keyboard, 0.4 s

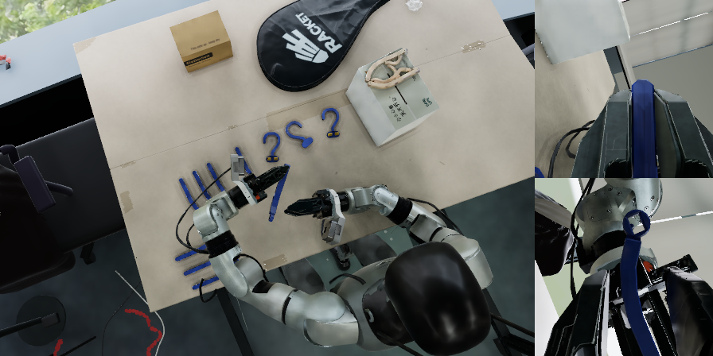R 53 803 75, -96 -22 -17, 20 -97 12, 27. L 38 788 163, 85 -3 53, 13 -96 -26, 10. Camera 942, 0 98 18, 100 0 0

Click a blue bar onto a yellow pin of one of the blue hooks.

R> x1 L> r1 x10
